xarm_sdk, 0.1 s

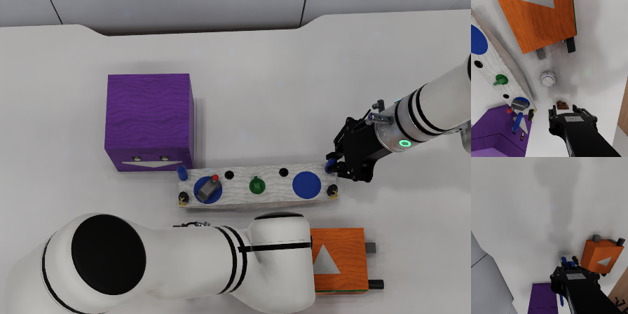R 423 -84 77, 1 42 -91, -100 3 1, 13. L 311 165 42, 17 43 -89, -93 36 -1, 52. Camera 162 78 931, 31 -2 -95, -8 -100 0
right.set_servo_cartesian([422.9, -83.9, 77.1, 179.7, 24.7, -91.9])
right.set_gripper_position(177)
left.set_servo_cartesian([310.9, 165.4, 41.8, -179.6, 27.5, -110.7])
left.set_gripper_position(716)

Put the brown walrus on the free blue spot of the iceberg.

right.set_servo_cartesian([422.8, -83.6, 77.1, 179.7, 24.7, -91.9])
right.set_gripper_position(0)
left.set_servo_cartesian([311.0, 169.9, 40.4, -179.8, 30.2, -111.4])
left.set_gripper_position(719)
